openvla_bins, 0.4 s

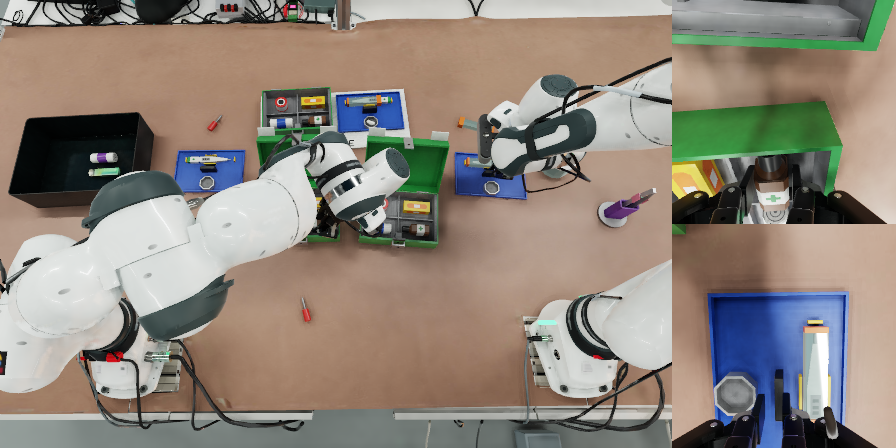R 440 -147 1105, 1 35 94, 9 -93 35, 18. L -50 1 1075, -49 35 80, -1 91 -41, 33. Camera 1034, -1 -35 -94

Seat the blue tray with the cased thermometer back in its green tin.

128 129 132 128 128 128 55 128 128 128 128 128 128 96
